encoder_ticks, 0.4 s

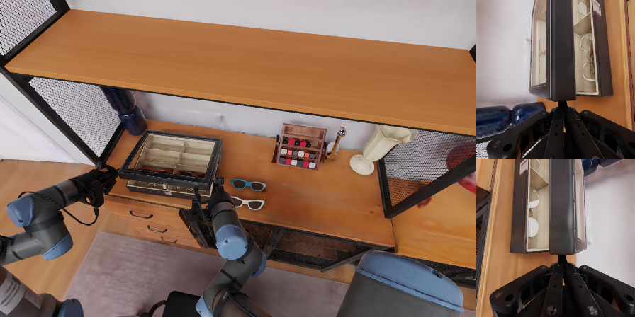R joints -26 -132 -104 17 59 -55, 566 78 100, 75 38 -54, 57 3 82, 0. L joints -60 -116 -146 36 49 110, 547 441 99, 79 -30 -54, -57 -3 -82, 0. Camera 217 -73 855, 52 10 -85, 19 -98 0
1755,545,866,2240,2718,1426,0,1367,732,389,2459,2604,3294,0

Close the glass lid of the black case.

1760,524,863,2263,2718,1429,0,1370,688,384,2503,2600,3298,0
